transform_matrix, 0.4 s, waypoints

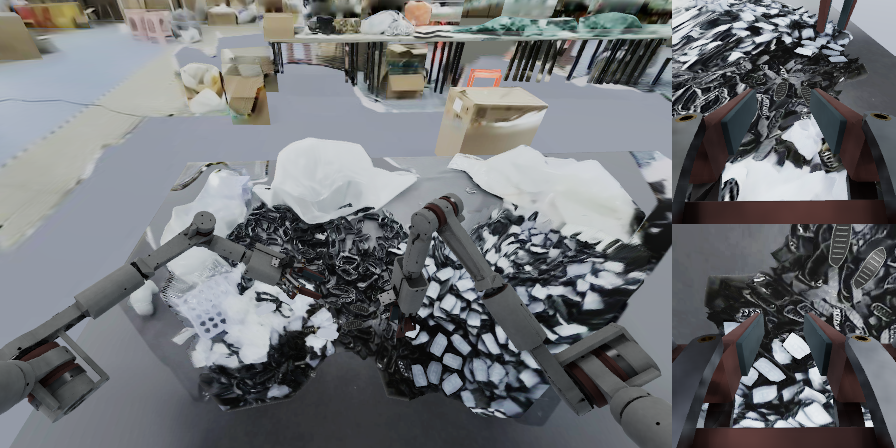R 528 -145 115, 0 1 -100, 98 21 0, 37. L 637 46 114, -8 -87 -49, -100 8 1, 49. Base. Camera 113 0 785, 76 0 -65, 1 -100 1
right matrix: -0.209 0.978 0.000 0.528 0.978 0.209 0.014 -0.145 0.014 0.003 -1.000 0.115; gripper: 0.037
left matrix: -0.033 -0.997 -0.075 0.637 -0.485 0.082 -0.870 0.046 0.874 0.007 -0.486 0.114; gripper: 0.049
base: 0.000 0.000 0.000

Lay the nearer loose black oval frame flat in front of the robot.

right matrix: -0.202 0.979 0.001 0.528 0.979 0.202 0.015 -0.145 0.015 0.004 -1.000 0.115; gripper: 0.036
left matrix: -0.022 -0.997 -0.075 0.637 -0.486 0.077 -0.871 0.046 0.874 0.017 -0.486 0.113; gripper: 0.048
base: 0.020 0.000 0.000
